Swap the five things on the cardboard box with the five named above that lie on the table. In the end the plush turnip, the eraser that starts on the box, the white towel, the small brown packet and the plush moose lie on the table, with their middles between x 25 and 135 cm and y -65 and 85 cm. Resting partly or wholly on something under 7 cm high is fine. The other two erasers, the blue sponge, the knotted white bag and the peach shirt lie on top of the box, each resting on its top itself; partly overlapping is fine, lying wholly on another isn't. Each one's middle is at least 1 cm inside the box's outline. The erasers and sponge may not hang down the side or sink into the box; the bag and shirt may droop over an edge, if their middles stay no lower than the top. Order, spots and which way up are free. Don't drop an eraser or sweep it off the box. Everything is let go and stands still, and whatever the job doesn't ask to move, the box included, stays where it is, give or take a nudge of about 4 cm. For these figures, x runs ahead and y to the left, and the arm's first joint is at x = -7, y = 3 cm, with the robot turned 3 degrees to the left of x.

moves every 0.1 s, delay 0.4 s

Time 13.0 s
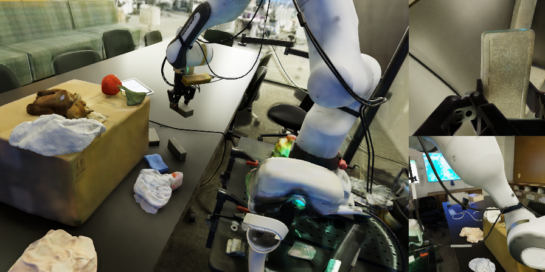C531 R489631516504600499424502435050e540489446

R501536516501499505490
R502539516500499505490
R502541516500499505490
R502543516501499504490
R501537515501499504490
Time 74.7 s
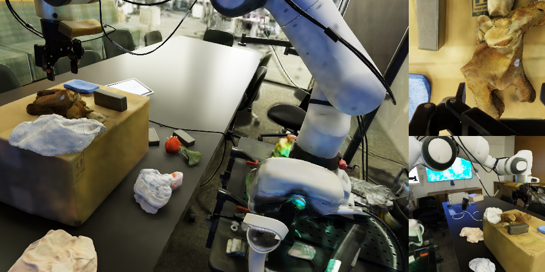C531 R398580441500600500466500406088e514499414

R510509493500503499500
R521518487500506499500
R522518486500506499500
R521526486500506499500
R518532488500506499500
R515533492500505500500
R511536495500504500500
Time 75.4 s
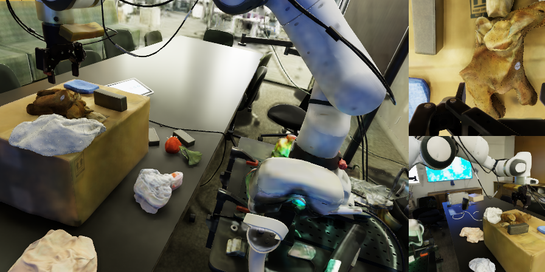C531 R400584440500600500463500407088e515497413

R507535497
R503528499
R500523499
R497515500
R496509500
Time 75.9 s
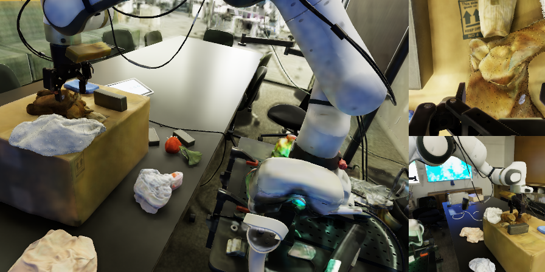C531 R406598437500600500459500409088e517494412

R495505500500501500460
R495503500500501500460
R495503500500501500460
R495503500500501500460
R495504500500501500460
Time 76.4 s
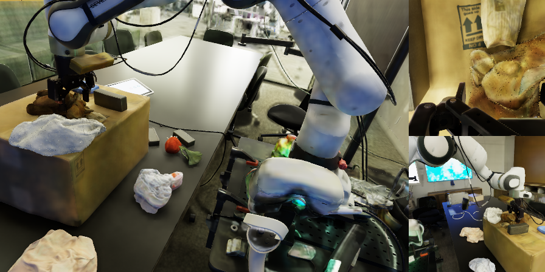C531 R407602437500600500459500409085e516495412

R497507500500501499460
R498507500500501499460
R498507500500501499460
R499506501500501499460
R499506501
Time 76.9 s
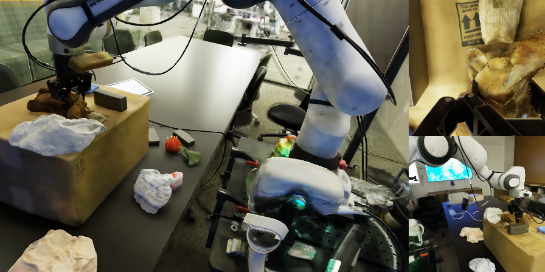C531 R406601437500600500459500409059e516495412

R499506501
R499506501
R499506501
R500496501
R500486501
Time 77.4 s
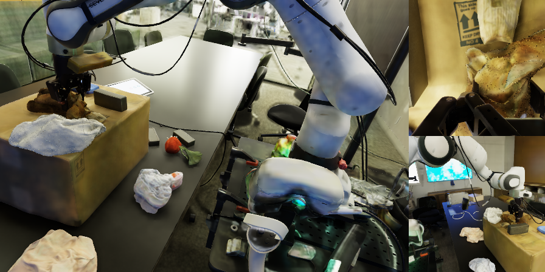C531 R405601437500600500458500409058e516495412

R500467500
R500449500
R501432500
R503422500
R505422500
R507428500
R507449500500500499460
R507469500500500499460
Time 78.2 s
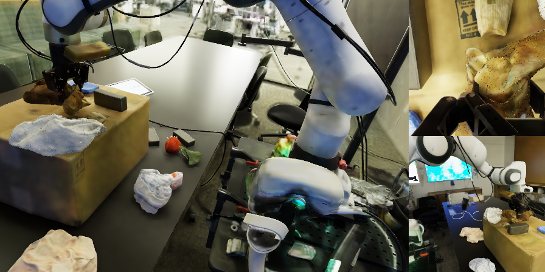C531 R404586437499600500458500409057e518492411

R507484501500500499460
R507491501
R507492501
R507492501
R506492500
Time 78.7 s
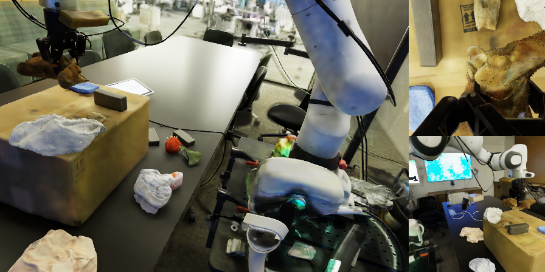C531 R404572436499600500458500409056e520488411

R505492500
R503493499
R502496499
R502499499
hold
R501502499
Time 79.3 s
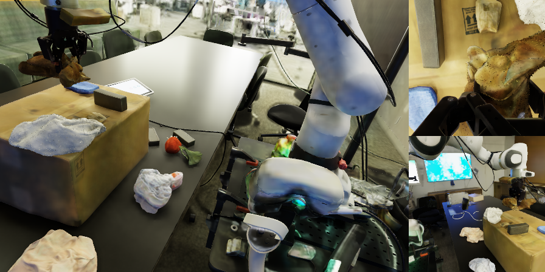C531 R405571437500600500458500409056e521487411

hold
hold
hold
hold
hold
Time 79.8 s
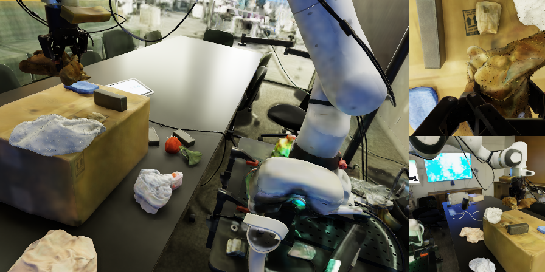C531 R405570437500600500458500409056e522486410

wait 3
R511501491
R522501481
R530500475
R537498470
R541497468
R544498467
R536499474
R536499474
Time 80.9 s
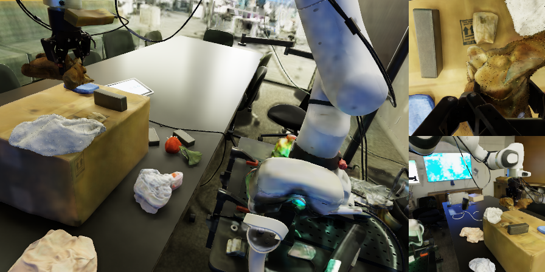C531 R412571430501600500459500409056e527479408

R536499473
R538499470
R530499474
R531498473501500501490
R532498472
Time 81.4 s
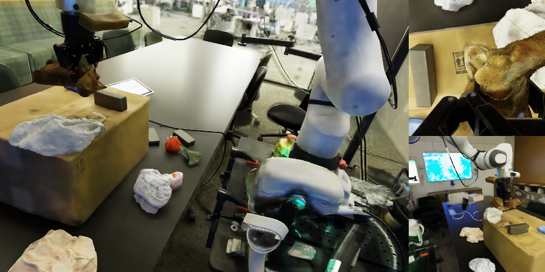C531 R424571421501600499459500409056e537470404

R535498470
R528498475
R529497474
R530497473502500503490
R533497471502500503490
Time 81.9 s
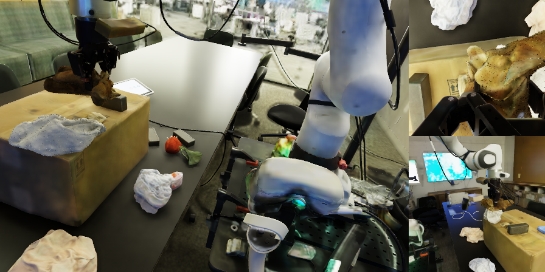C531 R438571410502600499459500409056e548463400

R526497476502500502490
R528497475
R528496474502500502490
R531497471502500503490
R525497475502500503490
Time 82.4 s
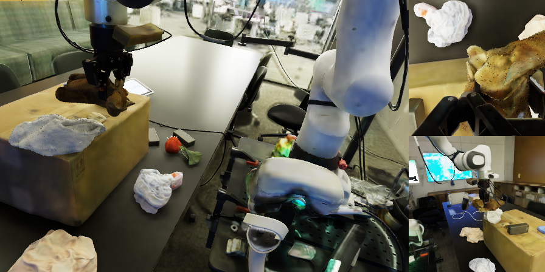C531 R449571401502600499459500409056e557458398

R526497474502500503490
R528498473501501503490
R531500470
R524499475
R517512479
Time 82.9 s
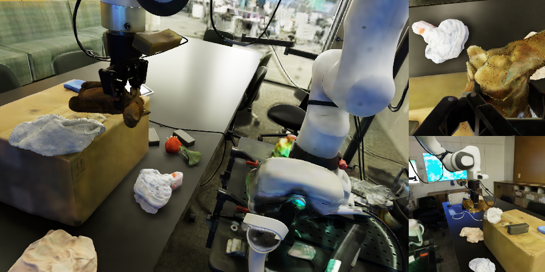C531 R460571392502600499460500408056e567455396

R510524483
R508537485
R503530488
R497534490
R492537491500500501490
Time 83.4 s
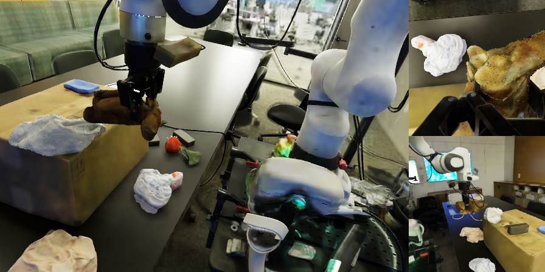C531 R471576385501600500460501408056e574454394

R489544492
R489539492
R488542493
R487543494
R487547495
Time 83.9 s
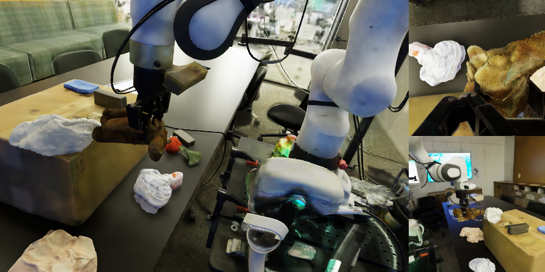C531 R475589383501600500459500409056e569455394

R488540495
R488542495
R487544495
R487549496
R487541496
